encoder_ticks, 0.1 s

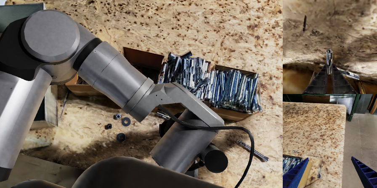R joints -17 -46 -27 -132 -59 91 -81, 437 -313 199, 78 23 -59, 26 -96 -2, 103. L joints -96 23 -83 -110 69 79 141, 273 -77 15, 17 -9 -98, -26 96 -13, 12. Camera 148 6 737, 24 7 -97, 29 -96 0
1849,1528,1737,543,1371,3079,1127,103,957,2308,1105,797,2832,2949,3649,12

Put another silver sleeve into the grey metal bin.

1849,1528,1737,543,1371,3079,1127,103,957,2308,1104,796,2831,2948,3649,0
